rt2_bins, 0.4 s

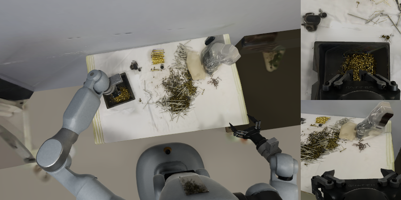R 290 -342 149, 75 22 -62, 28 -96 -1, 102. L 540 256 50, 5 -20 -98, -97 -25 0, 15. Camera 276 117 1230, 16 -2 -99, -14 -99 0

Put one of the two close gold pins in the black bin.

0 128 128 128 128 128 128 0 126 89 149 125 126 181 217
